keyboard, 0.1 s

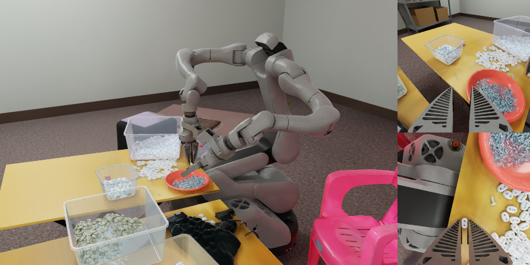R -40 805 1788, 1 100 0, -84 1 -55, 13. L -48 697 1447, -68 65 34, 45 0 89, 38. Camera 822, 0 34 94, 100 0 0

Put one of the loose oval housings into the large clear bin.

R> d1 r11 w1 x7 L> z2
